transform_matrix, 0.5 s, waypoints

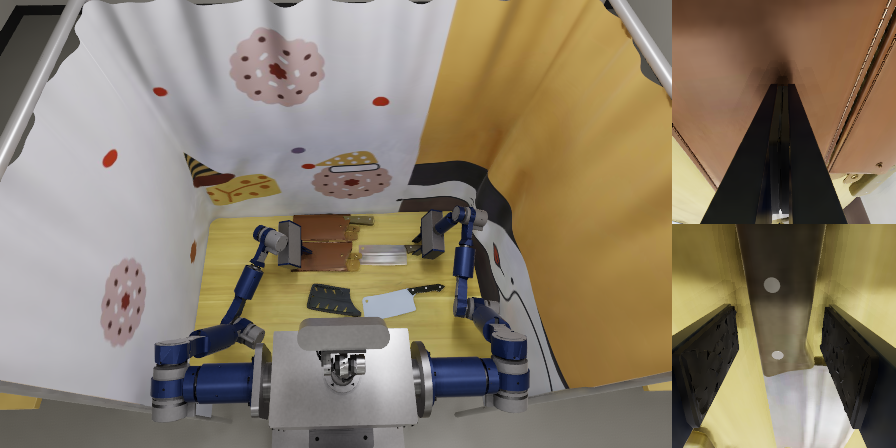R 517 -309 25, 9 24 -97, -99 9 -7, 44. L 502 102 31, 19 -42 -89, 98 0 21, 0. Camera -112 21 1369, 48 -2 -88, -3 -100 1
right matrix: -0.068 -0.994 0.091 0.517 -0.968 0.088 0.235 -0.309 -0.242 -0.072 -0.968 0.025; gripper: 0.044
left matrix: 0.084 0.979 0.187 0.502 0.907 0.003 -0.421 0.102 -0.412 0.205 -0.888 0.031; gripper: 0.000

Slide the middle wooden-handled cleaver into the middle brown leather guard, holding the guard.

right matrix: -0.071 -0.994 0.082 0.517 -0.967 0.089 0.237 -0.309 -0.243 -0.062 -0.968 0.020; gripper: 0.045
left matrix: 0.086 0.979 0.185 0.502 0.908 -0.001 -0.419 0.103 -0.410 0.204 -0.889 0.031
